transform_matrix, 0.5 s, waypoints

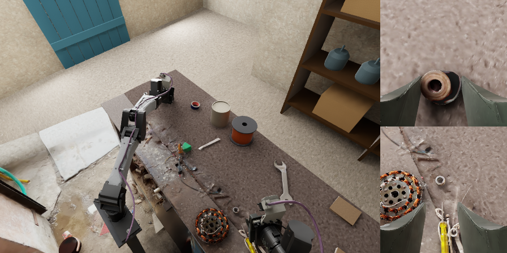R 326 -66 139, 44 80 -41, 88 -48 0, 41. L 583 751 20, 82 42 -39, 46 -89 0, 51. Camera -4 -133 845, 45 53 -72, 76 -65 0
right matrix: 0.202 0.877 0.436 0.326 0.362 -0.481 0.798 -0.066 0.910 -0.003 -0.415 0.139; gripper: 0.041
left matrix: 0.351 0.455 0.818 0.583 0.182 -0.890 0.418 0.751 0.919 0.002 -0.395 0.020; gripper: 0.051

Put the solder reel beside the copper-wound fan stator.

right matrix: 0.201 0.877 0.436 0.325 0.361 -0.480 0.799 -0.066 0.911 -0.003 -0.413 0.140; gripper: 0.042
left matrix: 0.362 0.409 0.838 0.567 0.162 -0.913 0.375 0.716 0.918 0.000 -0.396 0.069; gripper: 0.018
